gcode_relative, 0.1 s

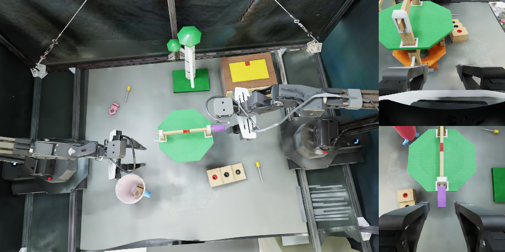R 45 -133 230, -1 50 -87, 100 0 0, 37. L -17 140 156, -4 -84 -55, -100 5 1, 43. Camera -184 -12 1019, 28 -1 -96, -9 -100 -1

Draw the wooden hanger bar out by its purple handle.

T1 G91 G1 X0.1 Y-0.1 Z0.4 A0.0 B0.0 C0.0 S37.7
T2 G91 G1 X6.9 Y-2.7 Z-2.5 A0.6 B-0.1 C-0.2 S43.6
